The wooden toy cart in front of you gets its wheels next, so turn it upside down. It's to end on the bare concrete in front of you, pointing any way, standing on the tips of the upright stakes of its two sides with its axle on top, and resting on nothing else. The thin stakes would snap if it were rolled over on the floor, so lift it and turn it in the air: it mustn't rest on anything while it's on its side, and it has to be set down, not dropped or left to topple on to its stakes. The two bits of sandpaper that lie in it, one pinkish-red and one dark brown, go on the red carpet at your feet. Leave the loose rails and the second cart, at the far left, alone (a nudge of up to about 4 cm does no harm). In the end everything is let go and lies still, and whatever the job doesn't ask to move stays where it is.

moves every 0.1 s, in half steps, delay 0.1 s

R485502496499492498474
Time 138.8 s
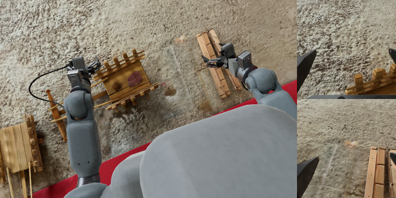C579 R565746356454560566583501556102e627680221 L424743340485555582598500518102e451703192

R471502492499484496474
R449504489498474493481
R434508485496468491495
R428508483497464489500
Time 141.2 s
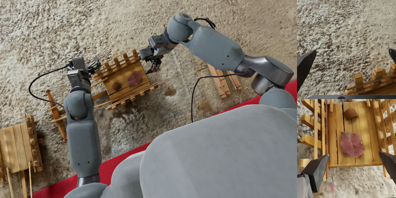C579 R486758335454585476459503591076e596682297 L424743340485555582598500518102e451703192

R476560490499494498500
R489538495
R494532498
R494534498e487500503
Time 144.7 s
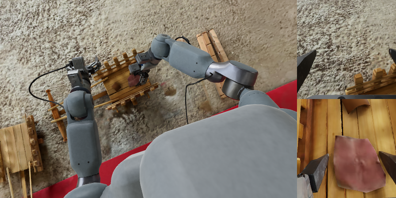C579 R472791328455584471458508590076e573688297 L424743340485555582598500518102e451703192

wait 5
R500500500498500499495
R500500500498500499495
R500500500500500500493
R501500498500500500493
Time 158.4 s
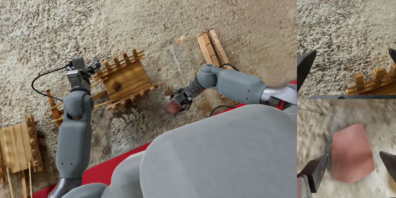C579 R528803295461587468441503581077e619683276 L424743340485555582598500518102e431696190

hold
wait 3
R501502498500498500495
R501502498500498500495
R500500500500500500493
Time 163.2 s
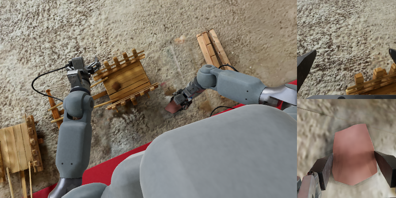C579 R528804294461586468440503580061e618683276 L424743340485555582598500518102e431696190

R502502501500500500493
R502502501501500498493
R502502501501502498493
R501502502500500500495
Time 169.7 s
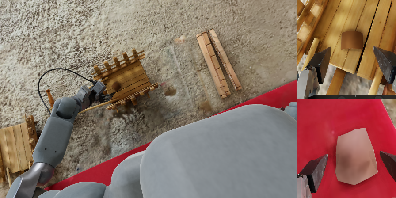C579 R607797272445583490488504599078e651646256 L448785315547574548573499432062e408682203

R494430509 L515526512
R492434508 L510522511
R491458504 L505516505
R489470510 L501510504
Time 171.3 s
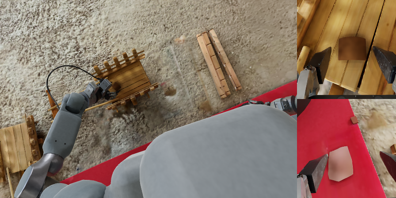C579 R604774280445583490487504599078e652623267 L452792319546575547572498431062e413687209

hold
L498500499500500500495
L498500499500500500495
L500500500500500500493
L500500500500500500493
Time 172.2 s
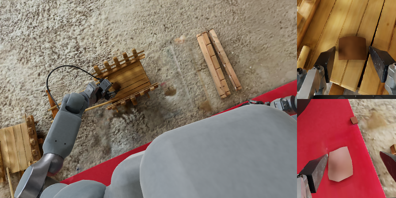C579 R604774281445583490488504599078e652623267 L452793319546576547572498431049e413687209

L500500500500500500493
L500500500500500500493
L500500500500500500493
L500500500500500500493
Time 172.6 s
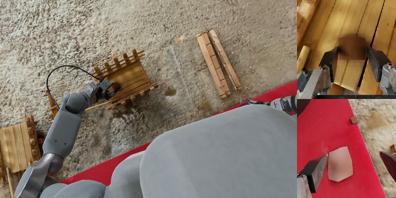C579 R604774281445583490488504599078e652623267 L452793319546576547572498431041e413687209

L500500500500500500493
L500500500500500500495
L500500500500500500506
hold
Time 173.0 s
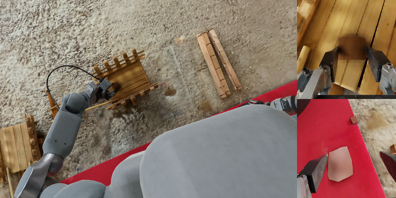C579 R604774281445583490488504599078e652623267 L452793319546576547572498431040e413687209

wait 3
L501478498
L501456496
L503434497
L507424498
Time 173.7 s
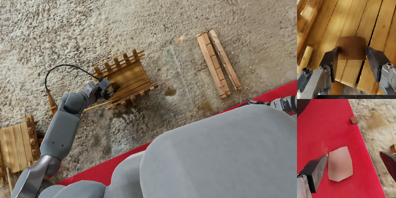C579 R604774281445583490488504599078e652623267 L451788318545576546573498431040e410685207

L509422498
L508422494
L507422489
L507424489
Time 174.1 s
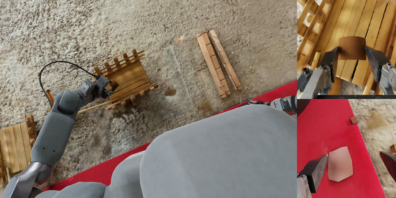C579 R604774281445583490488504599078e652623267 L452773316545576546573498431040e405679202

L504430476500504500500
L497436462499506502500
L497442456499506502500
R487494501502500501495 L498458446499508502500
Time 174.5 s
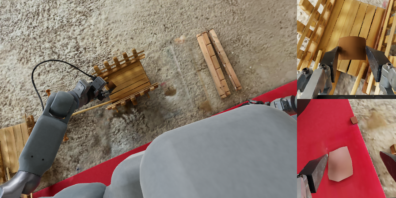C579 R604774281445583490488504599078e652623268 L450760311545577545571499430040e400671196

R474488504502498499495 L494474434497508503500
R467486502502498499493 L490482429497508503500
R451480504504496501493 L491490432499510502500
R440474507506496500493 L488500429497508503500
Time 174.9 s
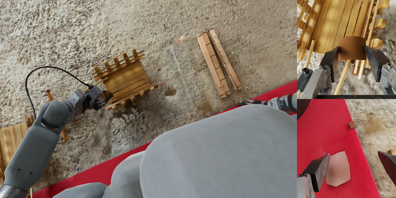C579 R600772282446584491487502599072e652621269 L448755298546579542567500426040e395660188

R433470510506496500493 L488506429497508503500
R430470507506494502493 L490504429497508503500
R430470507506494500495 L486508428497508503500
R432470507506496500500 L487506431497510503500
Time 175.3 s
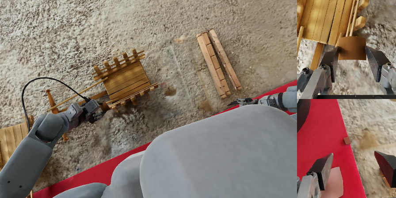C579 R588767284448585493484498599062e651617271 L444756284546581538563501422040e391649183

R430470509506494502500 L488508429497508505500
R430472509506494500500 L488508427497508503500
R432472509506496500500 L491510423495508503500
R428474506506494500500 L486512426497508503500
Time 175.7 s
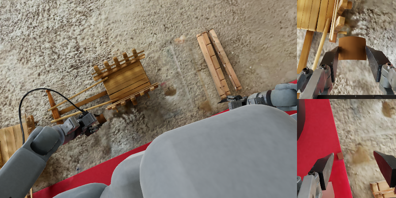C579 R575762286449586496481494598061e651615272 L441758270545583534558502419040e388637180

R430478509506494500500 L491508425497510503500
R425476509506496502500 L487510422495508505500
R427482510506496500500 L489510425495508503500
R425486509506494500500 L489510423495510503500
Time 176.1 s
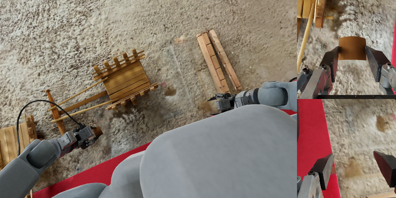C579 R562758288451587498478490597061e652619270 L437760256544584530553503415040e386625182

R425486509508494502500 L487512424497508505500
R427488512508496502500 L486510426497508505500
R427492510506496500500 L489510423495508503500
R427494512506496500500 L486510426495508503500
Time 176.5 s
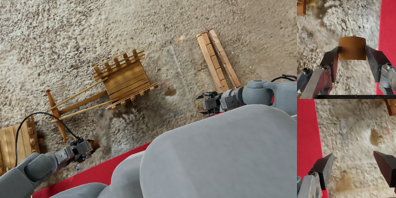C579 R548756290453588500474486595061e652632265 L434762242543586526548503412040e385616184

R426494514508496500500 L485510424495508503500
R427494512508496500500e479592478 L483510423497508505500
R426496506504494501500e472590482 L483512423497508505500
R427496510506496502500 L485510424495508503500
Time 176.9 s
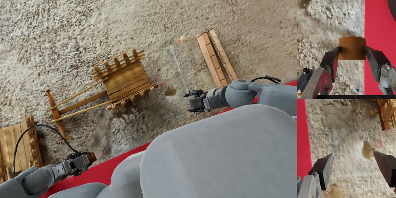C579 R534756292454589503470482594061e648649262 L431764228542588523542503409040e385611187

R428496514508496500500 L482510425495508505500
R431498505504496499500 L480510425497508505500
R428498508504496499500 L484514426497508503500
R430500509507494498500 L482520425495508505500
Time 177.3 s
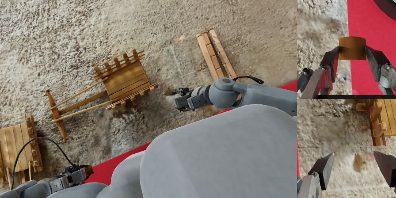C579 R520755295455589506467477592061e640665262 L427766214540590519536503407039e385609189

R430500509507494498500 L481522429495506505500
R430500507506494500500e441568505 L486534436497504503500
R430502509506494500500e436566500 L486548443498504501500
R434502508504496499500 L486552449498504501500
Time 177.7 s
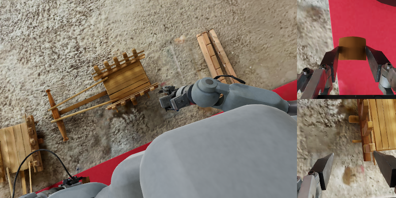C579 R506755297456589509463473589061e629678265 L424772201539591515532502405039e385613187

R433506510505496497500 L485560463
R433512510505496497500 L491566473
R438514507504496499500e433552489 L492564483
R464512505e453542467 L489540493
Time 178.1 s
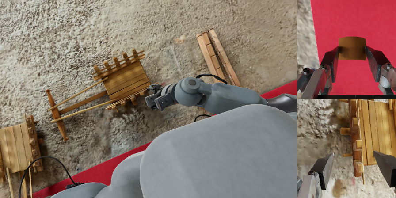C579 R493756299457590511460470587061e617688268 L424784193539591513530501405039e387624181

R475520500 L490532497
R482526506 L492534498
R482528504502498499500e469526467 L497534497
R485524502e469528459 L495526497
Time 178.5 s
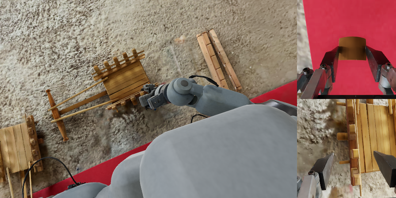C579 R487759301457590512460469586061e610694264 L423791192538591514530501405039e389632177

R486520496 L494520498
R491516502 L496518501
R491512502e478516467 L496516501
R491510502e474520458 L496514499
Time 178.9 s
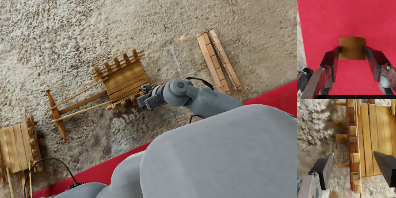C579 R485763301457590512459469586061e605697259 L422796191538591514530501405039e390636175

R490514497 L496514499
R494514500 L498514499
R496508501e487508480 L498508501
Re489508480
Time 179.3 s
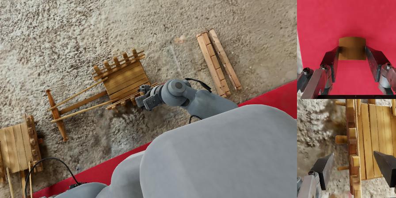C579 R484765301457590512459469586061e602700254 L422798191538591514530501405039e391638174

hold
hold
hold
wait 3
R488522505 L500500500499502502523
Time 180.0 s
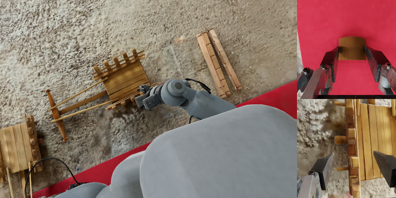C579 R483765301457590512459469586061e600701252 L422798191538591514530501405039e391639174

R475544508500502500500 L500500500499502502523
R470556511501504498500e454518480 L504476501500500500517
R471558507e452516479 L502454501500500500505
R478552507 L501438504
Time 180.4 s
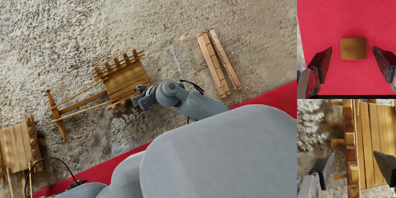C579 R478773303457590513460469586061e594703250 L421796192537592513530502405060e390635175

R485546511500504500500 L506432508
R485536511 L508434508
R491524504 L510458503
R495514503 L508470508
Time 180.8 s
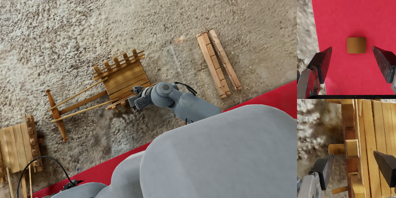C579 R475781304458590513461469587061e588704249 L420783194537592513529502404061e386623181

R493508502 L502472515
R493506502 L497472518
R494506500 L498478516
R496506501 L498482514
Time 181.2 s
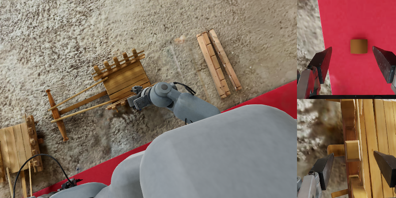C579 R474783305458590514461469587061e587705249 L420778196537592513530501404061e385618184

R496504501e501498513 L499486510
R496502501e500498515 L501488511
R498504501 L501488511
R498506499 L501486511
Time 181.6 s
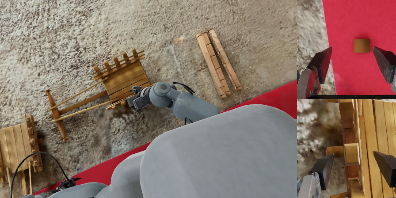C579 R473784305457589513462469587061e587705250 L419775198537592513529501404061e385615186

R498504499 L502488509
L502492507
L503496503
hold
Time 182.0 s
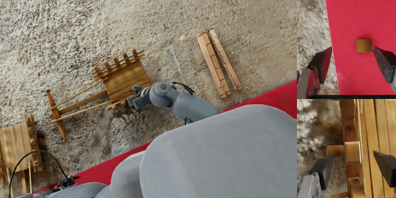C579 R473785305458590514462469587061e587705250 L419774199537592513529502404061e385614187

hold
hold
hold
hold
hold
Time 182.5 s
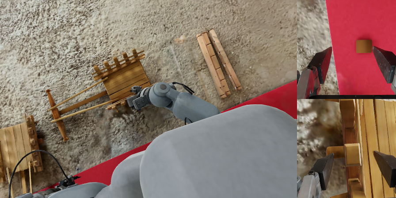C579 R473785305458590514461469587061e587705250 L419773200537592513530501404061e385613187

hold
R500500500500500500460
R500500500500500500460
R500500500500500500460
R500500500500500500470
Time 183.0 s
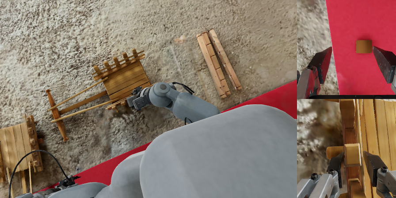C579 R473785305458590514462469587026e587705251 L419773200537592513530501404061e385613187

R500502500501500498479
R500502500499500498479
R502502499498500499479
R504502499
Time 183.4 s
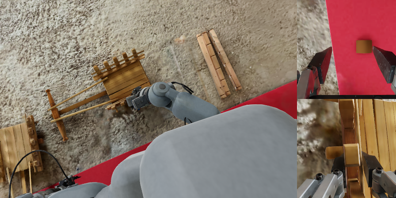C579 R472784305458590513461469587022e586705251 L419773200537592513530501404061e385613187

hold
R504502501
R504502501
R504502501
R504502501
R504502501
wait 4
R502486499
R501472498
R496446501
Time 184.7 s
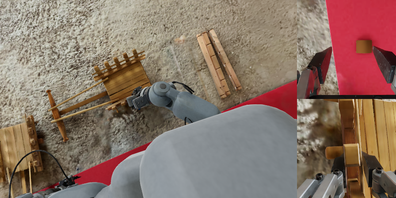C579 R474784304459590512461470587022e587705251 L419773200537592513530501404061e385613187

R490424506
R486408513509496506490
R486404515512494509490
R488408513512496509490
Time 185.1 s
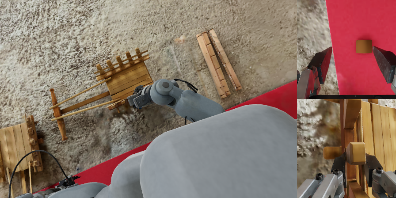C579 R476773304459591512460470587022e591703252 L419773200537592513530501404061e385613187

R498412516521490514490e531494477
R510416519530484520490e555486463
R516426519531482523490
R519434522534482521490
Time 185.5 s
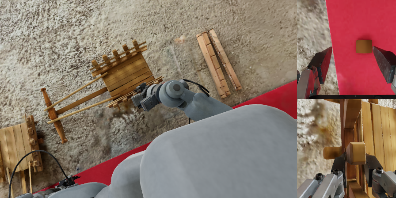C579 R478759306450584521456455578022e600701249 L419773200537592513530501404061e385613187

R518436519533484523490
R516436517531482525490
R518438517529482524490
R518438519528482526490
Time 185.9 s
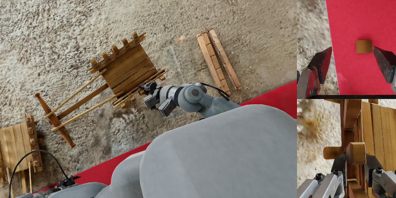C579 R484750308436571530455434560022e616692245 L419773200537592513530501404061e385613187

R518438517528482526490
R518440517528482526490
R520442518526482527490
R522444518524482527490
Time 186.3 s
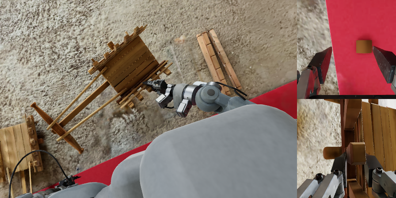C579 R489740310421552531461417540022e629682245 L419773200537592513530501404061e385613187

R524446519524482527490 L505484514495496495500
R522446518523482529490 L512468526492494490500
R520452518520486526490 L513456545493494488500
R518458517517488523490 L517450546491492485500
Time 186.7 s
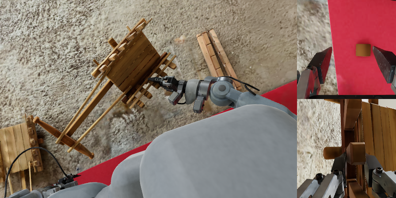C579 R495731312409532526473406521022e636675247 L421769202542590510533496406061e385610189

R513460514513490520490 L515452545491492487500
R505468514509494513490 L509472527494496492500
R501470511509496513490 L510478523498498493500
R502464509509494515490 L509476521496496493500
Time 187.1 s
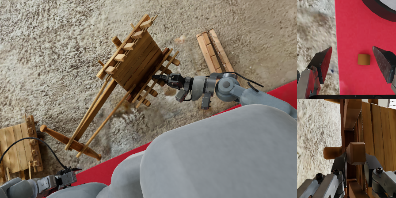C579 R499728313405522522481403513022e637673249 L423761209548587507537487408061e385605191

R502466509507494514490 L506476524495496495500
R501470511507496512490 L505480520497498495500
R498472508505498512490 L507484514497498495500
R497472505506498510490 L503488511
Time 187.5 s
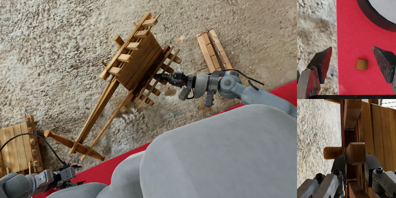C579 R500725314403515519486401509022e637673250 L425757213552585506539483410061e385603192

R497472505506496510490 L503488511499498498500
R497472505504496509490 L503488511497498497500
R497474505504498509490e501494519 L503488511
R495474503504498509490e503494519 L501490511499500498500
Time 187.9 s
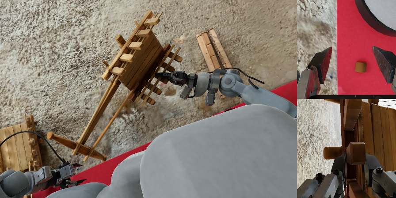C579 R501724315402512518489401506022e637673251 L426755215553584505540480411061e385602193

R493476502502498507490 L501496504
R491478502502500507490
R491478502500500506490
R491478502500500506490
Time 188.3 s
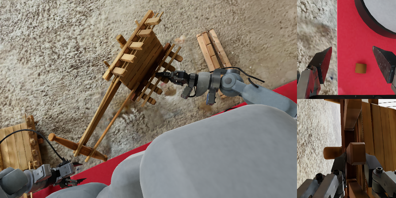C579 R502723315402511517490401505022e637672253 L426754215554584505540479411061e385602193

R491480502500500506490
R492480500502500507490
R492478500502500507490
R490478499
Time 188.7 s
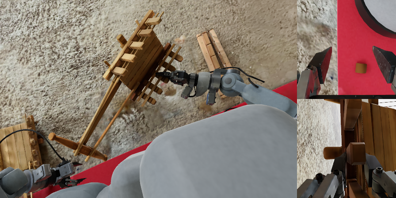C579 R502723315402510517490401505022e637672253 L426754215554584505540479411061e385601193

R490478499
R490478499
R499466504505494514490 L510476519496496493500
R509452506510488523490 L517454538489490487500
R513452514512488526490 L513450547491492487500
R511462513509492521490 L516450543491492487500
